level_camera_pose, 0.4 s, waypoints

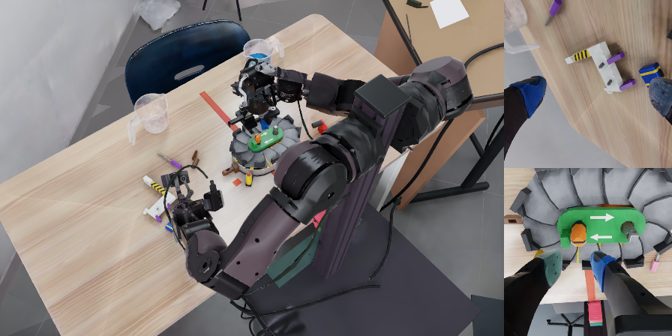R 14 983 737, 1 100 1, 84 -1 54, 26. L -187 1017 546, -29 74 60, 18 66 -73, 92. Camera 1105, 0 85 53, 100 0 0
R503746434501600501584499554026 L453754386471574560518566427092

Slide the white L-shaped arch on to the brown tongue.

L449757388474582551477546414093
